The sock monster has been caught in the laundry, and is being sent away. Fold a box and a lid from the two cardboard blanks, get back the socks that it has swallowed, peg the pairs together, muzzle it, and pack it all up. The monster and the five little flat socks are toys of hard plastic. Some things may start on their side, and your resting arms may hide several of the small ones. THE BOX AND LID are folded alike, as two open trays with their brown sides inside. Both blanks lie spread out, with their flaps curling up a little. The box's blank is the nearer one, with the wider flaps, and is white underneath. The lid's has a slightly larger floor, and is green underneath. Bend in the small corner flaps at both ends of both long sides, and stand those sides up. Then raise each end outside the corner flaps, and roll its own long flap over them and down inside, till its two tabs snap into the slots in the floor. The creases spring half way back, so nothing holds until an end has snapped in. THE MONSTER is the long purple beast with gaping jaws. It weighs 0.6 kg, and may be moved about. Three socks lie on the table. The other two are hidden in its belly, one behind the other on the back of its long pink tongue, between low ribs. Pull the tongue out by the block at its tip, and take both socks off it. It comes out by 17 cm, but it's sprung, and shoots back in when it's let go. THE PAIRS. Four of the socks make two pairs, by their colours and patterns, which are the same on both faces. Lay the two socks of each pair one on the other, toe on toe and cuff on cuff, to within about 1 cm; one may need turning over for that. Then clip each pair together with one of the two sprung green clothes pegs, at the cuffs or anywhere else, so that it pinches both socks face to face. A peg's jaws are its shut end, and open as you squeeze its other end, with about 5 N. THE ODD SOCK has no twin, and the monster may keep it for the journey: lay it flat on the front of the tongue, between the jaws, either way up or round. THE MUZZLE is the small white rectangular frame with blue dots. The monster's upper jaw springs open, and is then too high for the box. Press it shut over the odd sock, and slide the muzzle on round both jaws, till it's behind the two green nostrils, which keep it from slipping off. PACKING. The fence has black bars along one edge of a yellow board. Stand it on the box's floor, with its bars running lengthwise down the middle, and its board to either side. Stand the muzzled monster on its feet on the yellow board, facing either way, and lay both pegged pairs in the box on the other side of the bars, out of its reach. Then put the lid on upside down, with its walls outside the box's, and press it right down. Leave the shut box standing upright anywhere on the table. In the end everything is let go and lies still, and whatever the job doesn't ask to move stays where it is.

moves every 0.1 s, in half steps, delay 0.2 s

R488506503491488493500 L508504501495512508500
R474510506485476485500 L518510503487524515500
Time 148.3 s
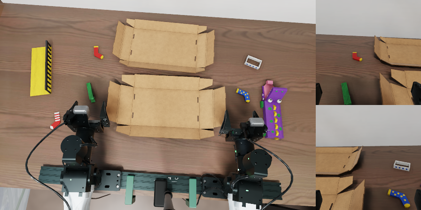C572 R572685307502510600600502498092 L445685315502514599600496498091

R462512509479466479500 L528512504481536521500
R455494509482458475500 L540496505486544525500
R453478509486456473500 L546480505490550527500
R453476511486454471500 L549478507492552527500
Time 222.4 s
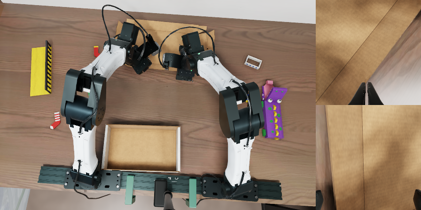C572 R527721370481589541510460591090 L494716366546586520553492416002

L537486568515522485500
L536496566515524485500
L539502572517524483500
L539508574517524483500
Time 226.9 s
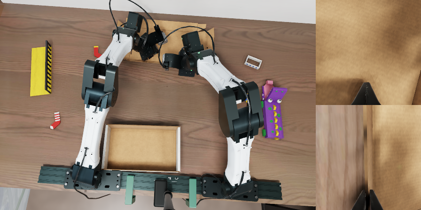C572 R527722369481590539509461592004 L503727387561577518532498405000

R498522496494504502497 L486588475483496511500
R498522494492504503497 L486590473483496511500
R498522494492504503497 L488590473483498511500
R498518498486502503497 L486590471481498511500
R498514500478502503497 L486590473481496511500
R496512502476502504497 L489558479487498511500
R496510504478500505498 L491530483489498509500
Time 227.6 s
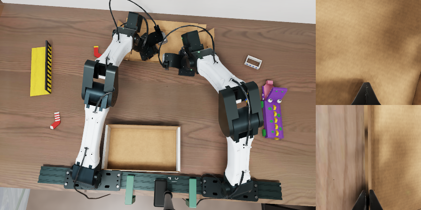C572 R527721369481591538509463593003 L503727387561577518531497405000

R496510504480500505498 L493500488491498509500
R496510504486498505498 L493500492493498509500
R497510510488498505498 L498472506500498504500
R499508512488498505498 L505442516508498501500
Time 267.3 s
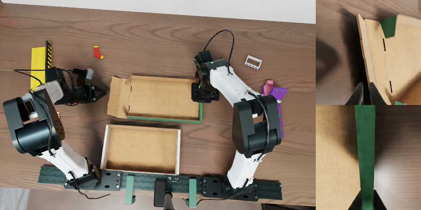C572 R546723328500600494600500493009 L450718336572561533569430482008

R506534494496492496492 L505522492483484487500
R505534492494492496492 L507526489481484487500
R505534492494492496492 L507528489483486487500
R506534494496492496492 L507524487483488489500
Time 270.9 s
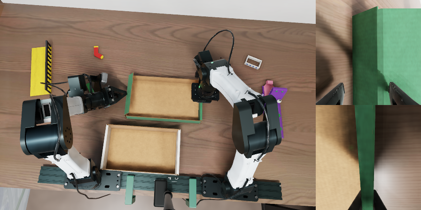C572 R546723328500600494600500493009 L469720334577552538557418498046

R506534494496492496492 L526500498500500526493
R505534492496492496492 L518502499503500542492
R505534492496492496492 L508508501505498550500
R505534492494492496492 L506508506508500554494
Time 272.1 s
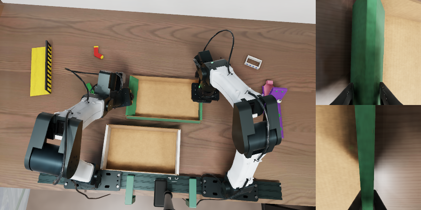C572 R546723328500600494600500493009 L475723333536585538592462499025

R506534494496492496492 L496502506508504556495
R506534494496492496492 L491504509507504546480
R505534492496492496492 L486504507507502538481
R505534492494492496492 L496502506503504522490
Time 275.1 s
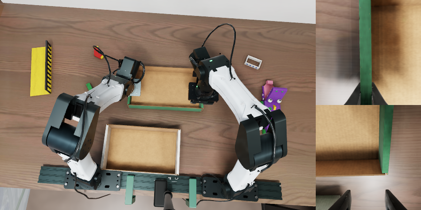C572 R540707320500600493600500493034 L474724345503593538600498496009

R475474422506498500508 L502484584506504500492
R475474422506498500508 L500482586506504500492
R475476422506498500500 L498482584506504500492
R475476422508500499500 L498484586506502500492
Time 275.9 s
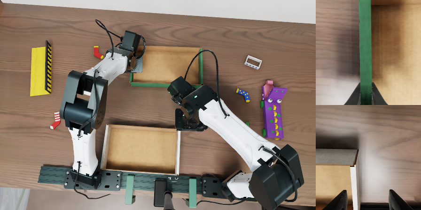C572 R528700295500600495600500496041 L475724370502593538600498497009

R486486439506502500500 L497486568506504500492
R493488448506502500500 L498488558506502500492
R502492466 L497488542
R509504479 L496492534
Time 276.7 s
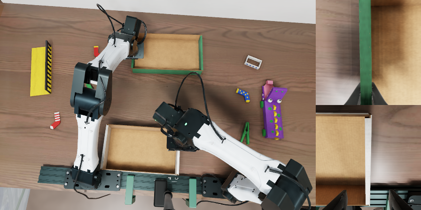C572 R522699280501600496600499495041 L476724384503592539600498498009

R508514493506496500500 L493504520
R510516495506496500500 L493506520
R510514495506494500500 L493506516
R512508497506494500500 L493506513
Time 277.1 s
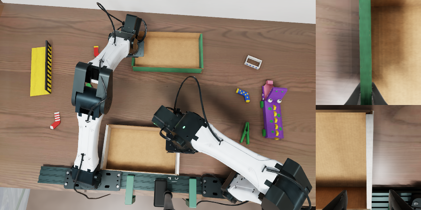C572 R521702279501600496600499494041 L476724387503592540600498497009

R510502499506494500500 L491506509
R510500501506494500500 L491508509
R510498501506494500500 L490508507
R510498501506494500500 L491508509
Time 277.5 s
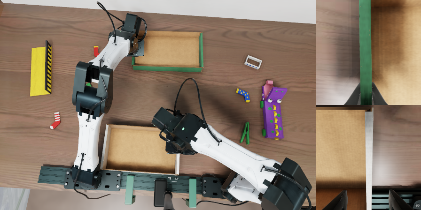C572 R521704278501600496600499494041 L477724388503592540600498497009

R510500501506494500500 L490508507
R510500501506494500500 L490506507
R510500501506494500500 L490506507
R510500501506494500500 L490508507
R510498501506494500500 L490508507
R508498501506494500500 L490508507
R506496504506494500500 L490506507
R506498504504494500500 L490508507
R506498504504496500500 L492508507
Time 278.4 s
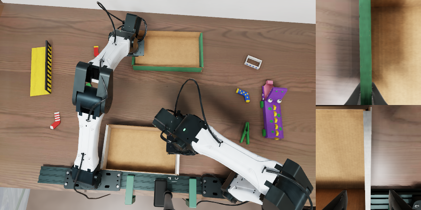C572 R522704278501600496600499494041 L477724388503592540600498497009

R506498504504496500500 L492506507
R506498504504496500500 L492506507
R506498504504496500500 L492506505
R506498504504496500500 L492506505
R504498504504496500500 L492508505
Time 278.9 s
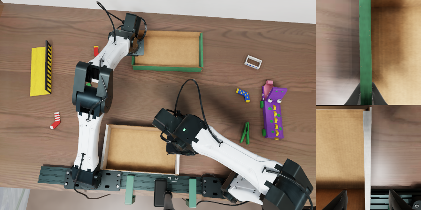C572 R522704278501600496600499494041 L476724388504592540600497497009

R502500504 L492506505
L492506505
L492508505
L492506505
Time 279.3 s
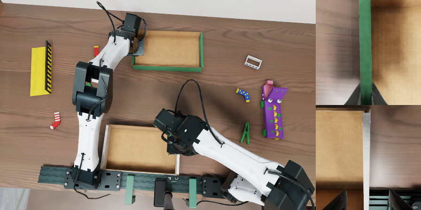C572 R522704278501600498600499495041 L476724388504592540600497497009

L492508505
L492506505
R498524500 L492508505
R496542502500502500500 L492508505
R500540498 L492508505
R502540496496504494500 L492508505
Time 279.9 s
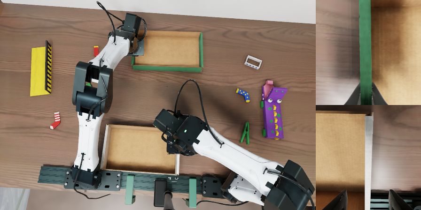C572 R522705279500600499600500496041 L476724388504592540600497497009

R500542496496504494500 L492506505
R502544496496504494500 L492506505
R504534494496504494500 L492506503
R504528494496504494500 L492506503
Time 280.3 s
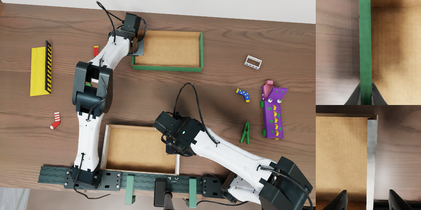C572 R521711279499600500600501496041 L476724388504592540600497497009

R502526496496504496500 L492508503
R502528496496504496500 L492506503
R504528494496504494500 L492506503
R504528494496504494500 L492506503
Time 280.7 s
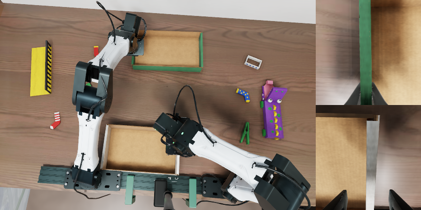C572 R521714279499600500600501496041 L476724388504592540600497497009

R502524494496504494500 L492506503
R502518494496504494500 L492508503
R502514494496504496500 L492506503
R502512496496506496500 L494506502
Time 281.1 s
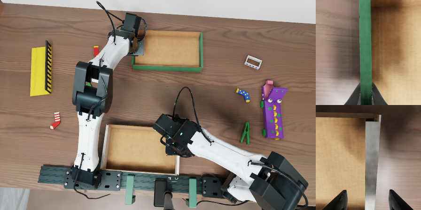C572 R521717279499600500600501496041 L476724388504591540600497497009

R504510496496506496500 L494506502
R502510496496504496500 L494506502
R502510496496504496500 L496506500
R502510496496504496500 L494506500
R502510496496504496500 L496506500
R502510496496504496500 L494508500
R502508496498504496500 L496506500
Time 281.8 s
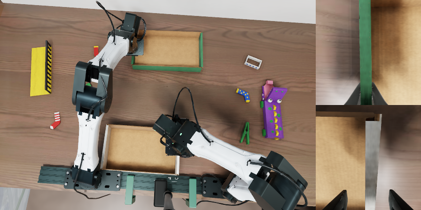C572 R521718279500600500600500496041 L476724388504591540600497496009

R500504498 L496506500
L494506500
L496506500
L494506500
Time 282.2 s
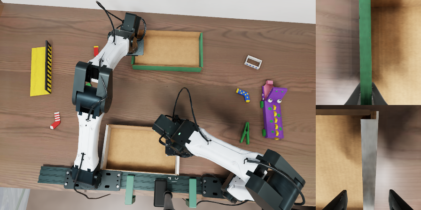C572 R522719279501600498600499494041 L476724388504591540600497496009

L496506500
L494508500
L496506500
L496506500
L496506500
L494508500
L494506500
L496506500
L496506500
L496506500
L496506500
R500498500500500502460 L496506500498500502522
R500498500500500502460 L496506500498500502522
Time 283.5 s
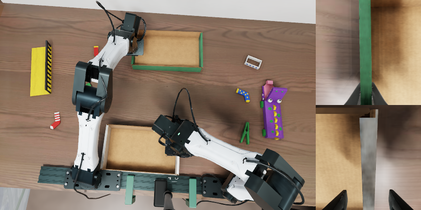C572 R522719278502600498600498494041 L476724388504591540600497496009

R500498500500500502484 L496504500500500502517
R498498496498498502492 L500484504
R498498496498498502492 L502482502
R498498496498498502492 L502482502
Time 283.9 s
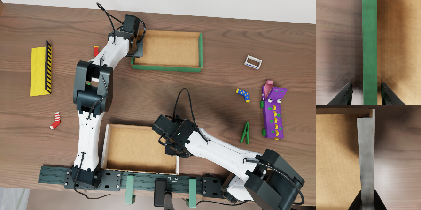C572 R522719279502600499600498493009 L475727388504592538600498496030

L502482502
R498498496 L502482502
L502482502
L502482502
L502482500
R505488516 L502474498
R512478533 L502464496
R520478559 L502456496
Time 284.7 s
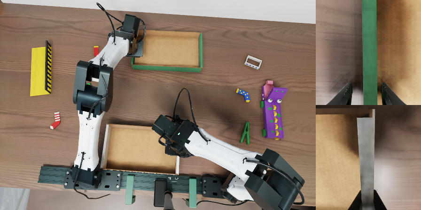C572 R522719279502600499600498493009 L475727388504592539600498496030

R525482580502498502492 L502448494
R519490571 L502446494
R521496573502494500492 L502426496
R525496578502494500492 L504408494506500500500
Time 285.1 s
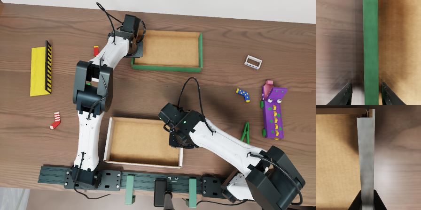C572 R525716286501600497600499492009 L475727387503593537600498496030

R523496571 L504404498508500499500
R523496573502494500492 L506388504514500497500
R525496578502494500492 L506374506516500497500
R523496573 L508378505516500497500
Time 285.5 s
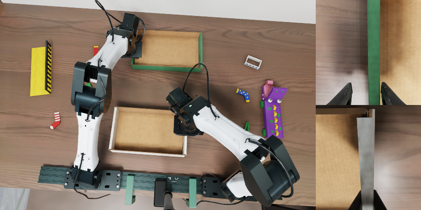C572 R529716296501600497600499493009 L474723384502594533600499496030

R527496574 L509396513518500497500
R529498578 L507422514516500497500
R527498572 L507440510512498499500
R529498572 L507446508510500499500
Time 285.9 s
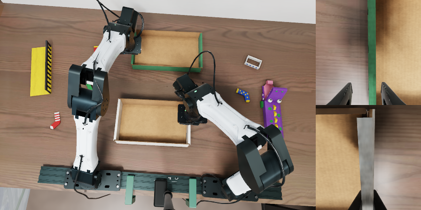C572 R533716307501600497600499495009 L474714383503594535600499496030

R529498574 L505446508510498499500
R527498572 L505444510510498497500
R526502564 L507444512512500497500
R524502555 L507444512512500497500
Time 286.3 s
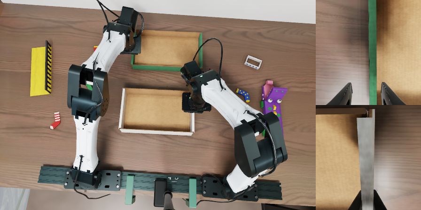C572 R537716318500600497600500495009 L474714383502594535600499496030

R524504553502498498492 L509446511512500497500
R521504545 L509446511512500497500
R519502537 L509446511512500497500
R516506531 L507446512512500497500
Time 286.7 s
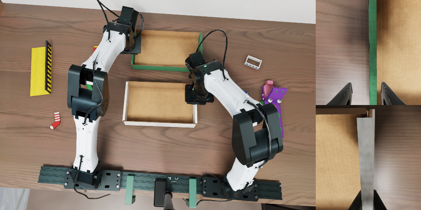C572 R540717325500600497600500496009 L474714383502594535600499496030

R516508529 L507446512512500497500
R516512527 L507448510512498497500
R516512527 L507452510510500497500
R516512527 L507454510510500497500
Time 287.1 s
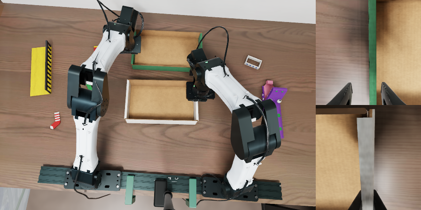C572 R541718328500600497600500498009 L474713383502593536600499496030

R514510527 L507456510510500497500
R513510521 L505456508508498497500
R513508519 L507456508508500497500
R513508517 L507458508510500497500
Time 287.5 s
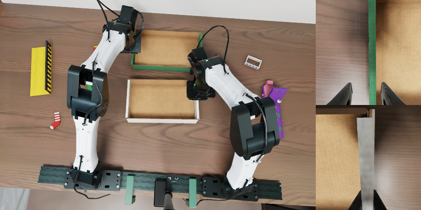C572 R541718329500600497600500499009 L474713384502593536600499496030

R511508517 L505460508508498497500
R511508517 L504462506508498497500
R513508517 L504462506508500497500
R511508517 L504462506508500499500
R511508515 L504462506508500497500
R513508515 L504462506508498497500
R513508515 L504462506508500497500
R511508515 L506462506508500497500
R511508515 L504462506508500497500
R511508515 L506462506508500497500
R511508515 L506462506508500497500
R513508515 L506462506508500497500
R511508513 L504462506508498497500
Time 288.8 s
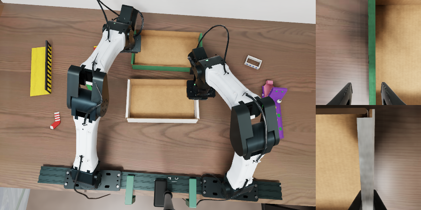C572 R541719330500600497600500499009 L474712384503593536600499496030

R511508507 L504462506508500497500
R508506505 L504464506508500499500
R508506505 L504470504506500500500
R508506505 L504474504
